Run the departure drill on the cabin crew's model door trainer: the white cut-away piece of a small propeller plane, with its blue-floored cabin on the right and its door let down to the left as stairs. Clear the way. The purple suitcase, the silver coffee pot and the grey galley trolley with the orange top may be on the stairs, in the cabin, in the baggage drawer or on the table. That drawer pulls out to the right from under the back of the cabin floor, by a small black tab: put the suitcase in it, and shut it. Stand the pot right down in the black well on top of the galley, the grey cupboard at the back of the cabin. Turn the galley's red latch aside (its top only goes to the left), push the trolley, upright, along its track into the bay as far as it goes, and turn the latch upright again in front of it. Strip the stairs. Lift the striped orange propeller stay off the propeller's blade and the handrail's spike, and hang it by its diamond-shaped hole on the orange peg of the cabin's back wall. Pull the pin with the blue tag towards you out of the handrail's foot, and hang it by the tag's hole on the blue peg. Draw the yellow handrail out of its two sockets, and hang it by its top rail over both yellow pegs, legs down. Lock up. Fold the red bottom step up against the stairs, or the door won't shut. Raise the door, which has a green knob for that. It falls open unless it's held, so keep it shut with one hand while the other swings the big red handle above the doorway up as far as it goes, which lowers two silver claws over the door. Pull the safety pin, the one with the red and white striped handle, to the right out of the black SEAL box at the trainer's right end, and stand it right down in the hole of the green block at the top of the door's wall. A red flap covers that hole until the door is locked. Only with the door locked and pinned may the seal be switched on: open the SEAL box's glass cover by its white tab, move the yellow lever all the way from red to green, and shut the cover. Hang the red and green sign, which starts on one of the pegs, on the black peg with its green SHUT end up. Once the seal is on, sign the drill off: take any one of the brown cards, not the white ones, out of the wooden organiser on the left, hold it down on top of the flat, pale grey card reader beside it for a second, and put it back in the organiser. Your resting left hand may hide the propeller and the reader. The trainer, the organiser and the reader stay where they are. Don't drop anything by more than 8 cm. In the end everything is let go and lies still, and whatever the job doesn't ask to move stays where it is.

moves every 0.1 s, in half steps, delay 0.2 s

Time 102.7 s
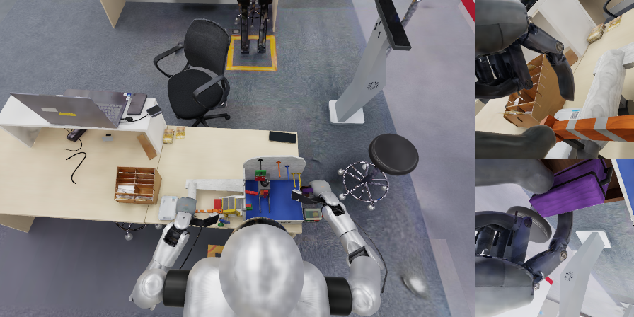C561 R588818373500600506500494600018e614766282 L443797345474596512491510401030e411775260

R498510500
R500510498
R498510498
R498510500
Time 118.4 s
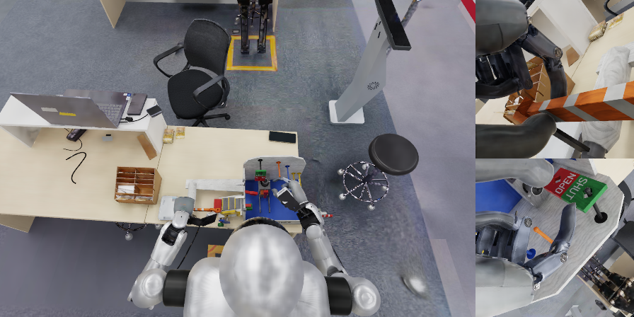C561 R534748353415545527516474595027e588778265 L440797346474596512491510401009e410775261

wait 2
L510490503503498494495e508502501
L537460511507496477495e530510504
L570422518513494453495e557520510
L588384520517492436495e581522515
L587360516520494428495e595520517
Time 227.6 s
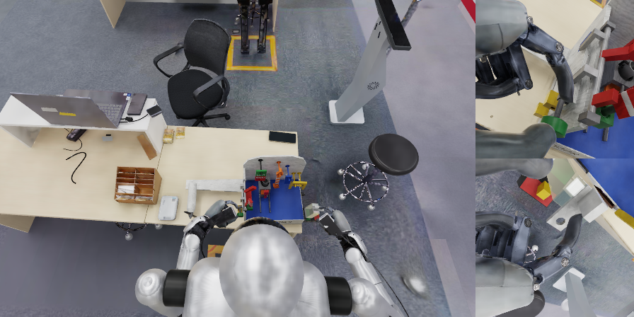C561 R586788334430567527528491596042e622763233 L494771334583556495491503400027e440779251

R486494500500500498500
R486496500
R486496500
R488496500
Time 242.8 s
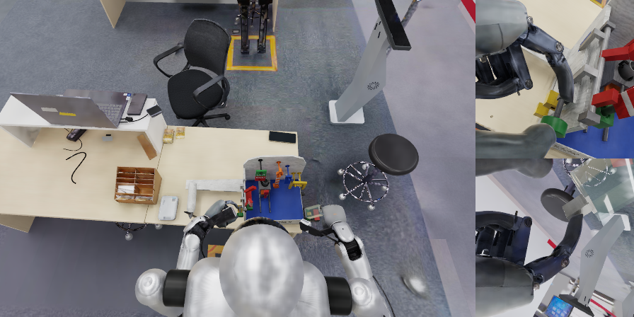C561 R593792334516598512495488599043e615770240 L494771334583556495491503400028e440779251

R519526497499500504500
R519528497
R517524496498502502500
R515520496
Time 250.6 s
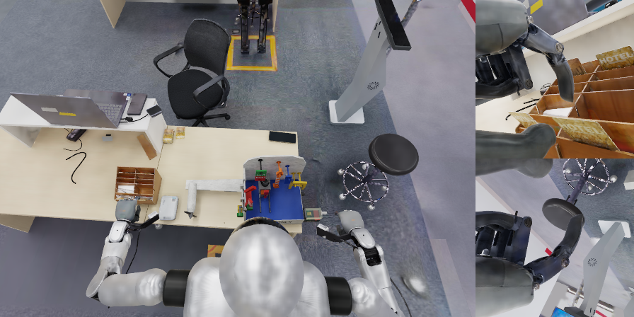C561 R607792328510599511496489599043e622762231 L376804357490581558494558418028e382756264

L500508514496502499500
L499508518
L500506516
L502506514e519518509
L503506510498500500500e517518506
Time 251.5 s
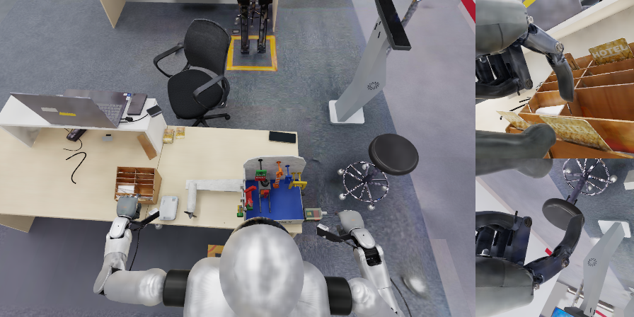C561 R607792328510599511496489599043e622762231 L375807361490582556493555417028e385759268

L503508505
L503508505
L501508504
L501508504
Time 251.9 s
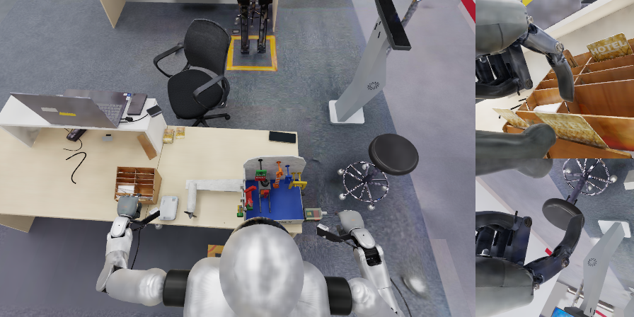C561 R607792328510599511496489599043e622762231 L375808362490582556493556417028e387760270

L503508506e515512506
L503508505e515512506
L501506506
L501504504500500500484
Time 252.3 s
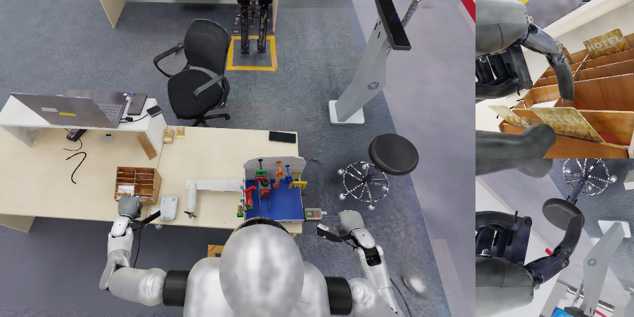C561 R607792328510599511496489599043e622762231 L376810363490582556493556417028e388761271

L503500506500500500484
L503498505500500500479
L503498505500500500487
L504500503
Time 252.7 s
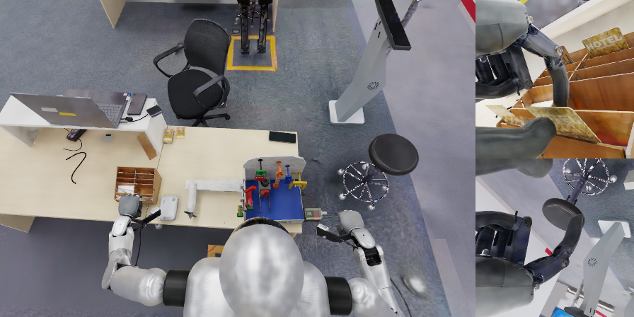C561 R607792328510599511496489599043e622762231 L376810364489582556493556417002e389762272

hold
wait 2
L503478496
L503456490
L496444483
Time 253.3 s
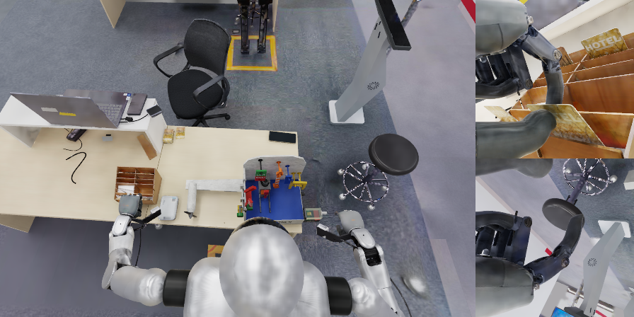C561 R607792328510599511496489599043e622762231 L377808364490582556493556417000e388761271

L497446481
L495440475493500495500
L496432469487500492500
L495420461478502487500
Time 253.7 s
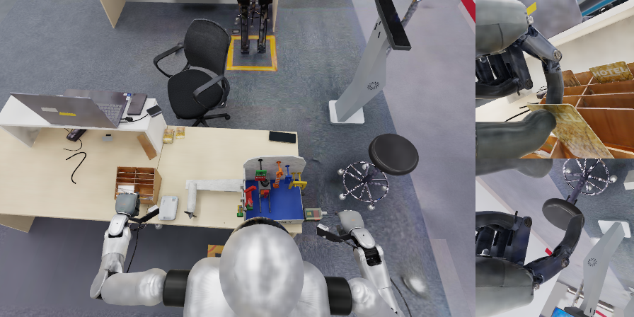C561 R607792328510599511496489599043e622762231 L377794361492584554495553416000e380751261

L495414453470504482500
L495408449468504483500
L497412447466504483500
L499414447466504481500
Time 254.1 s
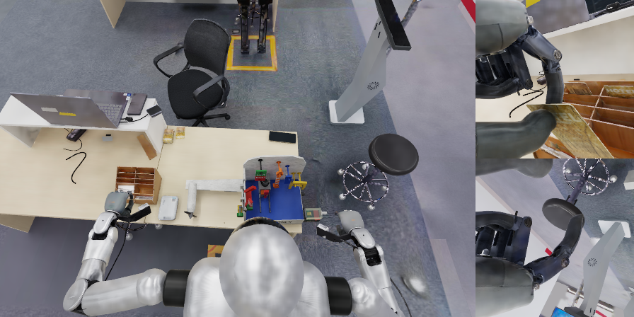C561 R607792328510599511496489599043e622762231 L376778353504592539500539408000e372739254

L497412449469504479500
L496448471483502490500
L497484492
hold
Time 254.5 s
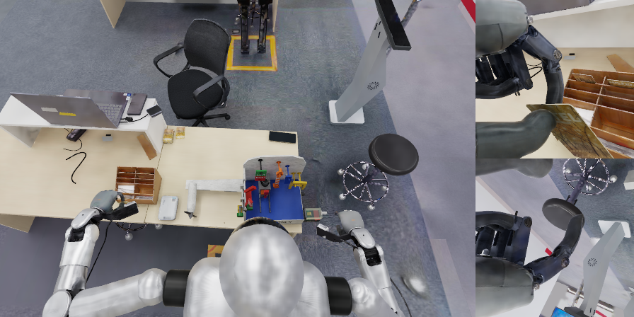C561 R607792328510599511496489599043e622762231 L376762344516597519501519402000e368728248

hold
hold
L498502500498498498500e500500500
L496510501497494492500e502504502
L494520503496490485500e501510504
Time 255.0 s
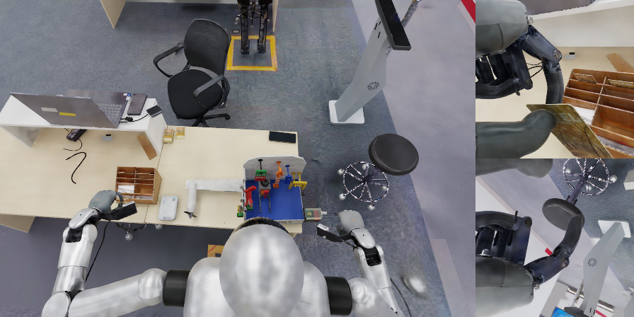C561 R607792328510599511496489599043e622762231 L376763344517597518503518402000e369728248

L493530505493484479500e503516506
L493538507489480474500e505522511
L493548507486476468500e506526513
L495556507483474463500e508528517
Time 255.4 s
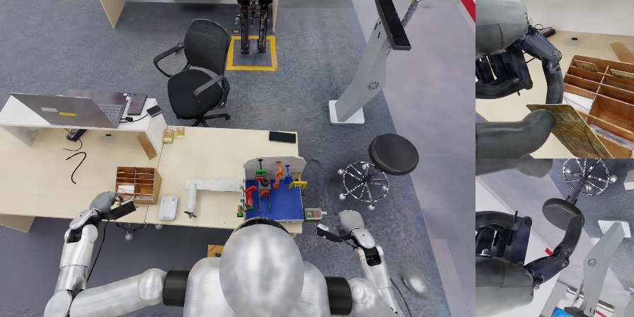C561 R607792328510599511496489599043e622762231 L374770345530594515517510402000e369731250

L499564508481472461500e509532521
L505568509478470458500e511532524
L511574510474470458500e510534530
L519578511474472458500e511534534
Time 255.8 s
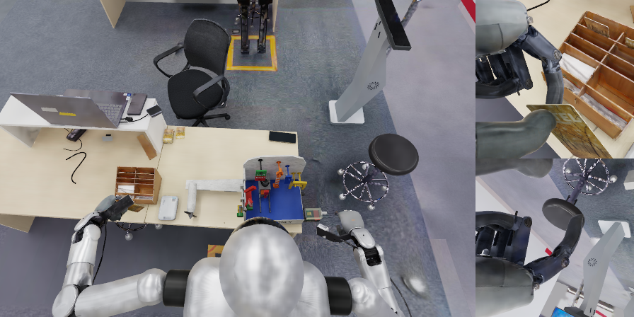C561 R607792328510599511496489599043e622762231 L374782346551586510535491407000e371737253

L525578512472474458500e513532538
L529576512467474459500e514530542
L533570513467476461500e514526546
L537564513467478463500e515524549
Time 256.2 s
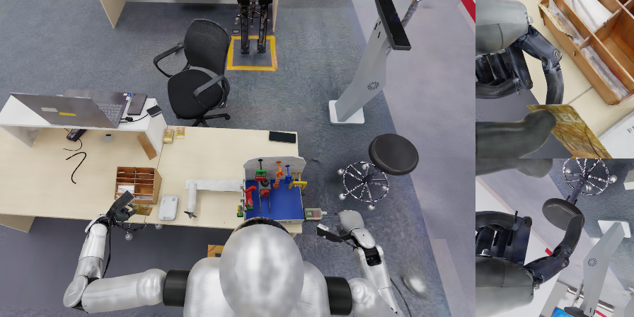C561 R607792328510599511496489599043e622762231 L379799347573568506545458421000e373743261

L536558515469480465500e515520551
L536548515470484470500e515516553
L532540515469486473500e515510553
L528532518471488476500e515506553
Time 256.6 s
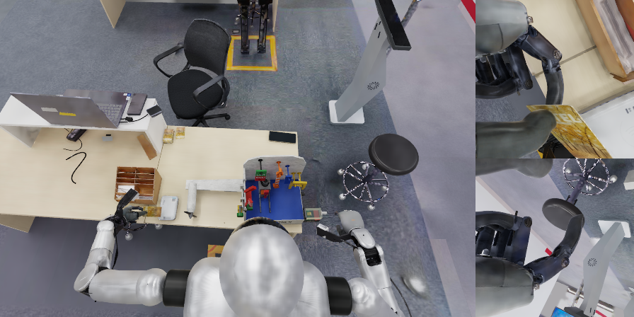C561 R607792328510599511496489599043e622762231 L387812349588547503540427444000e377747271

L524524519474488480500e515504551
L517514521478490485500e512500546
L511510520482492487500e510496542
L507504519483492490500e511496538
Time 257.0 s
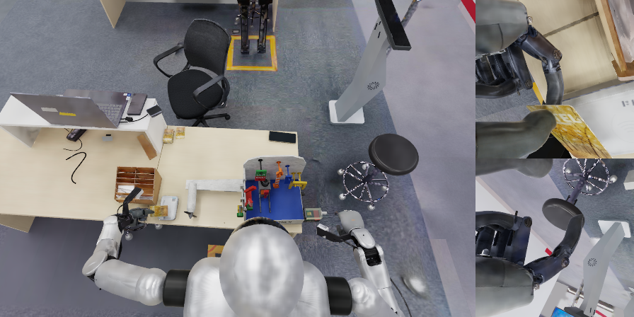C561 R607792328510599511496489599043e622762231 L391817351593536503534414461000e379748279

L506500517487492492500e508494529
L502498514491494495500e507494525
L498498512492496497500e505496519
L499496510e504498513
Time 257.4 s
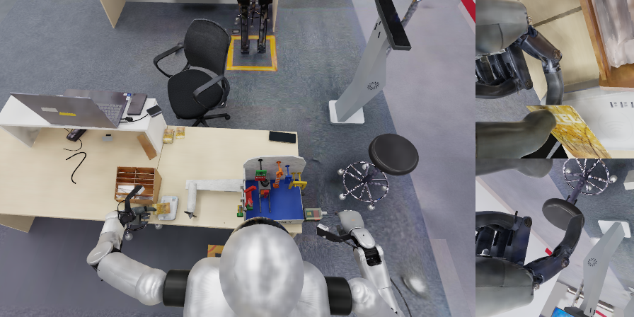C561 R607792328510599511496489599043e622762231 L392818354595530504530409472000e381747286

L501498504e501500506
hold
hold
hold
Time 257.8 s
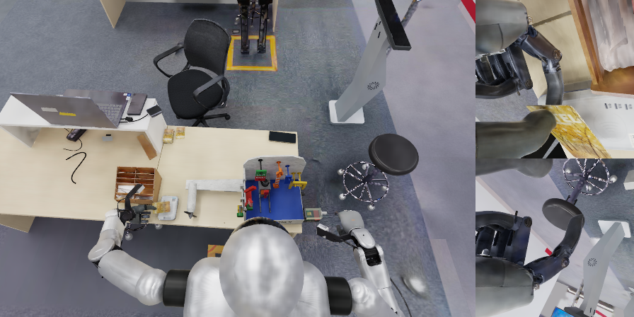C561 R607792328510599511496489599043e622762231 L392818354596529504529408473000e381747287

hold
L498502502
L498506502
L500508500498500502500
L502508498
L500508500499502504500
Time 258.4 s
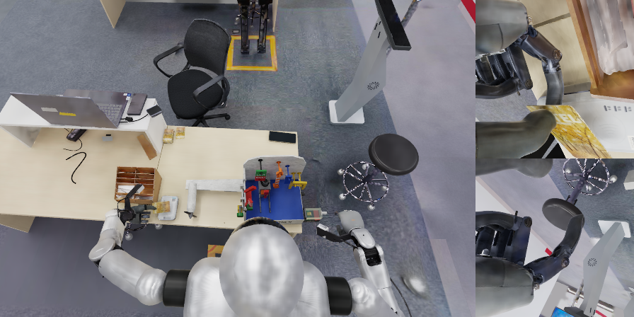C561 R607792328510599511496489599043e622762231 L392819355595530505530408473000e382747288

L500510500
L500508500
L502508498498500502500
L500508498
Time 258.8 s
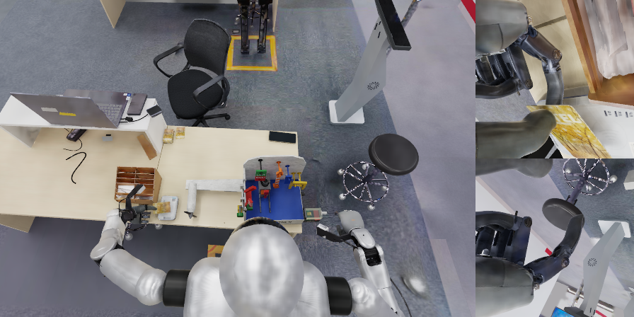C561 R607792328510599511496489599043e622762231 L392820355595531504531409473000e382748288

L500510500499502504500
L500510500
L502508500
L500508498498500502500
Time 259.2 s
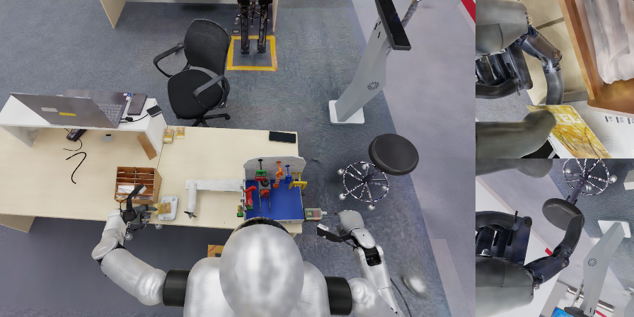C561 R607792328510599511496489599043e622762231 L392822355594533503533409474000e383749289

L500510498
L500500500500500500500
L500500500
hold
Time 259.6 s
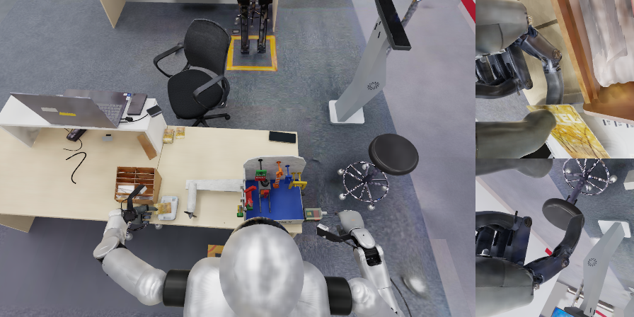C561 R607792328510599511496489599043e622762231 L393823355594533503533409474000e384749289

hold
hold
hold
L500504500
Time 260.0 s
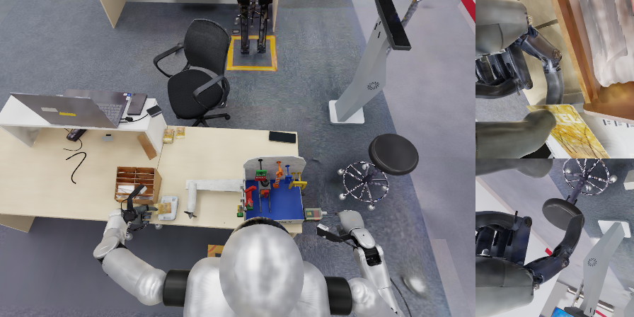C561 R607792328510599511496489599043e622762231 L392823355594533503533409474000e384749290

L500506500
L500504500
hold
hold
hold
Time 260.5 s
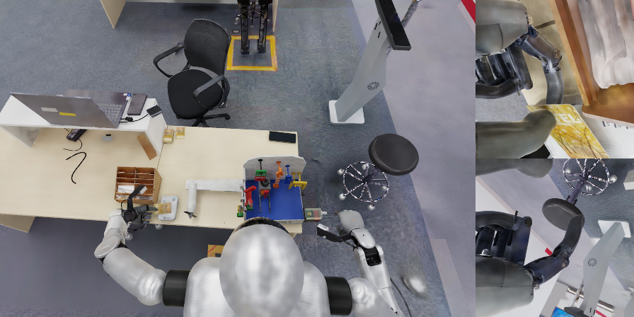C561 R607792328510599511496489599043e622762231 L393823355594533503533409474000e383748288

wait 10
L493464481504500503500
L487428464507500505500
L468420437511502508500
L467430421515502508500
L464434414515502510500
